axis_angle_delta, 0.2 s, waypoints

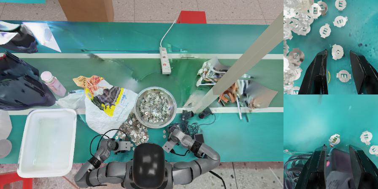R 180 -151 29, 0 1 -100, 60 80 1, 28. L 121 129 23, 0 -51 -86, -100 -2 2, 29. Camera 26 46 1149, 37 0 -93, 4 -100 2

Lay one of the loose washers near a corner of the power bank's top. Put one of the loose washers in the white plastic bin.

right position: 0.0 -0.4 -1.6; rotation: -0.36 0.90 0.25 0.8; gripper: 2.7
left position: 0.0 0.2 -1.3; rotation: 0.92 0.34 -0.21 0.3; gripper: 2.8
